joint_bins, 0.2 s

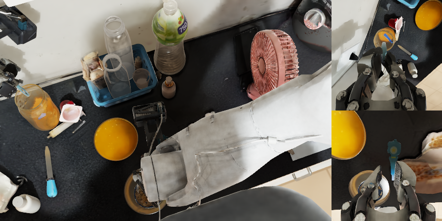R joints 41 -85 -43 -116 121 44 -30, 363 -40 59, 40 -4 -92, -13 -99 -1, 23. L joints -43 -57 36 -72 -22 -32 -63, 549 200 257, 23 -20 -95, -87 -49 -10, 4. Camera 178 15 896, 31 -11 -94, -34 -94 0

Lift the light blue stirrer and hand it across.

130 128 127 128 133 128 134 50 128 128 128 128 128 128 128 0
